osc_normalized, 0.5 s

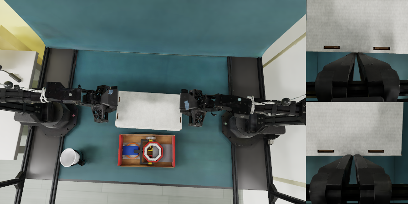R 29 -154 159, -1 48 -87, 100 0 -1, 0. L 28 152 166, 1 -49 -87, -100 -4 1, 0. Camera -151 -23 1026, 24 1 -97, 5 -100 0

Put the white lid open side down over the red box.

[-0.407, -0.022, -0.100, 0.011, -0.006, 0.004, 1.00, -0.422, 0.031, -0.108, -0.002, -0.002, 0.005, 1.00]
